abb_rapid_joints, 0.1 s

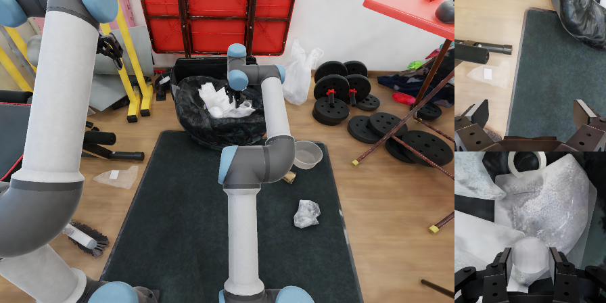R joints -177 -31 20 -85 -90 49, 867 -81 234, 10 1 -99, -72 -69 -8, 36. L joints -187 -79 42 -63 -90 -12, 548 315 603, 17 -2 -98, 7 -100 3, 85. Camera -55 -60 953, 64 1 -77, 2 -100 1
T_ROB_R: MoveAbsJ [-177.5,-31.4,20.2,-84.9,-89.8,48.6], vmax, fine, tool0;
T_ROB_R: g_MoveTo 36.3;
T_ROB_L: MoveAbsJ [-187.1,-78.9,41.6,-62.7,-90.0,-11.5], vmax, fine, tool0;
T_ROB_L: g_MoveTo 84.8;

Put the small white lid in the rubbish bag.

T_ROB_R: g_MoveTo 22.3;
T_ROB_L: g_MoveTo 85.0;
